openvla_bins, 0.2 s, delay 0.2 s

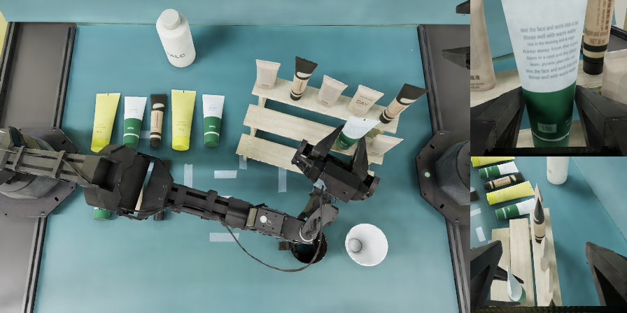R 268 -149 423, -78 -19 60, 41 -88 24, 62. L 218 -41 667, 49 -83 26, 87 47 -14, 35. Camera 778, -3 -27 -96

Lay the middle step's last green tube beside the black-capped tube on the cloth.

128 128 128 128 128 128 255 128 128 128 128 128 128 94
